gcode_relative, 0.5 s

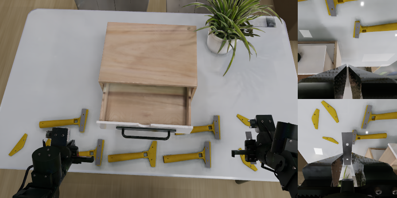R 312 -320 234, 39 1 -92, -2 100 0, 17. L 325 232 201, 71 -4 -70, 6 100 1, 3. Camera 154 -14 969, 39 1 -92, 1 -100 -1

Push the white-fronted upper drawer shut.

T1 G91 G1 X0.0 Y0.0 Z0.0 A0.0 B0.0 C0.0 S1.3
T2 G91 G1 X28.5 Y-83.5 Z-30.3 A0.2 B1.4 C-0.9 S3.0
